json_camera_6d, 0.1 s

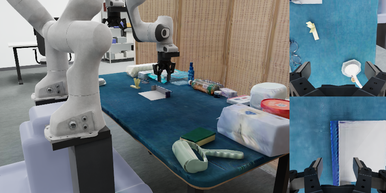R 107 -98 1363, 1 95 30, -89 15 -44, 49. L -174 -352 1418, 1 95 30, -89 15 -44, 85. Camera 411, -1 -95 -30
{"right": {"position": [0.107, -0.098, 1.363], "rotation": [0.464, 0.262, -0.846, -0.886, 0.146, -0.441], "gripper": 0.049}, "left": {"position": [-0.174, -0.352, 1.418], "rotation": [0.461, 0.267, -0.846, -0.887, 0.146, -0.438], "gripper": 0.085}}

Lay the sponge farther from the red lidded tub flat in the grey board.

{"right": {"position": [0.112, -0.094, 1.316], "rotation": [0.361, 0.275, -0.891, -0.933, 0.115, -0.342], "gripper": 0.048}, "left": {"position": [-0.174, -0.352, 1.418], "rotation": [0.461, 0.267, -0.846, -0.887, 0.146, -0.438], "gripper": 0.085}}
